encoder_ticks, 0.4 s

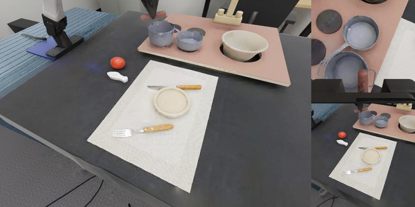R joints 14 118 116 -60 -5 -9, 453 123 175, 44 19 -88, 42 -91 1, 17. Camera 702 -397 373, -25 54 -81, 91 41 -2
2211,3393,3373,1368,1995,1944,17

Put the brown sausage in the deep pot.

2257,3446,3415,1386,2032,2014,0
